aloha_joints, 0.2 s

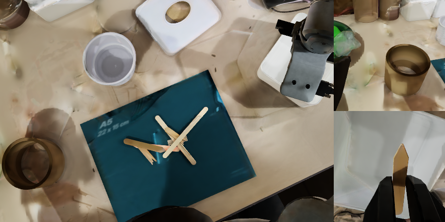R joints -91 -94 95 3 -4 -38 61, 228 -279 110, -1 -2 -100, 69 72 -3, 10. L joints 11 18 79 -40 -23 50 -82, 156 292 183, 92 -31 -25, -31 -95 4, 82. Camera 139 -50 856, 13 2 -99, -41 -91 -7
[0.188, 0.317, 1.385, -0.691, -0.400, 0.868, -1.426, 1.00, -1.588, -1.645, 1.656, 0.052, -0.077, -0.656, 1.071, 0.12]

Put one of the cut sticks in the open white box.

[0.188, 0.317, 1.385, -0.691, -0.400, 0.868, -1.426, 1.00, -1.470, -1.598, 1.711, 0.114, -0.127, -0.589, 0.893, 0.00]
